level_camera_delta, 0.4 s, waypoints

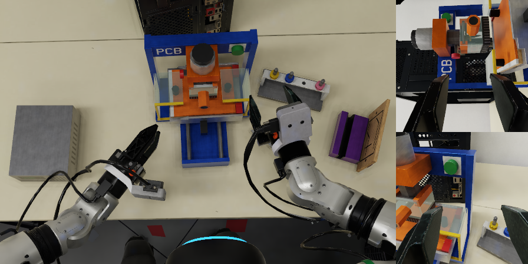R 125 750 284, -29 17 94, 96 -1 29, 59. L -79 792 229, 60 -1 80, 0 100 1, 41. Camera 938, 0 96 28, 100 0 0

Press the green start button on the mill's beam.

R500503499499499500501 L500500500500500500501
